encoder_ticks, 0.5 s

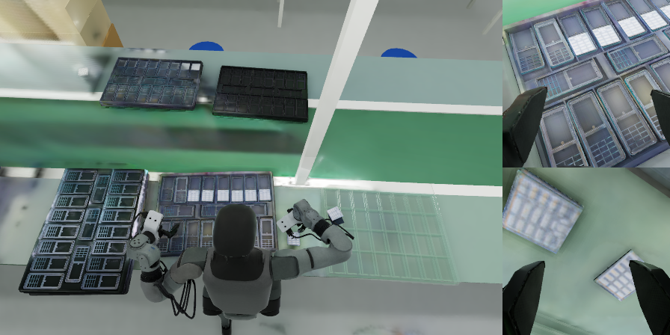R joints -48 -79 48 -22 -11 7 75, 219 -208 51, -1 0 -100, 84 54 -1, 62. L joints 15 40 77 -51 -14 77 -85, 154 283 168, 76 -29 -59, -35 -94 0, 82. Camera -168 -34 1167, 50 2 -87, 7 -100 2
1502,1145,2597,1800,1927,2127,2904,62,2220,2502,2921,1464,1889,2930,1078,82

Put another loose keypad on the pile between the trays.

1262,1350,2678,2356,1719,1340,2836,62,2220,2502,2921,1464,1889,2930,1078,82
